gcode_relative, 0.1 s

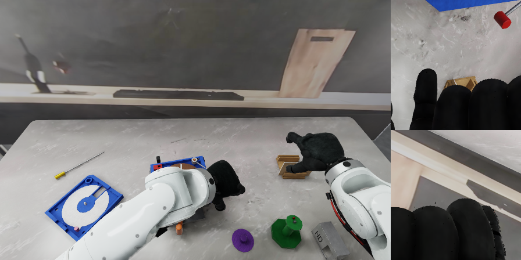R 481 -306 225, 38 37 -85, -93 16 -34, 67, tips -23 -108 192, -6 -194 204, 2 -129 114, 45 -151 89, 21 -128 75. L 380 -96 155, -8 -13 -99, 79 -61 2, 36, tips -28 137 206, -26 173 194, -16 130 115, -2 131 104, 11 127 98. Camera 86 -10 711, 72 0 -70, 1 -100 1

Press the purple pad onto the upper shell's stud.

T1 G91 G1 X-0.3 Y-0.1 Z-0.3 A0.0 B0.0 C0.0 S68.9
T2 G91 G1 X-12.6 Y-15.4 Z-17.6 A0.0 B0.1 C-5.1 S38.8
